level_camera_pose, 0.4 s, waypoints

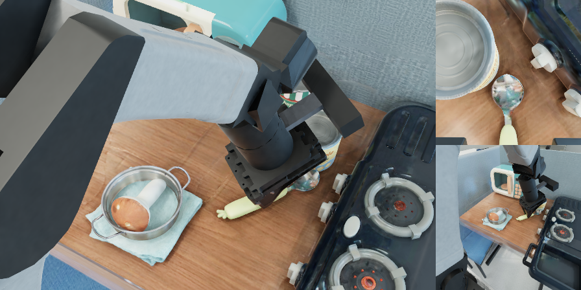R 54 571 348, 38 91 15, 40 -1 -92, 17. Camera 588, 0 80 60, 100 0 0
R514643337538591515540499408017

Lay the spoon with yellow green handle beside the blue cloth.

R509636332533591525561500420004
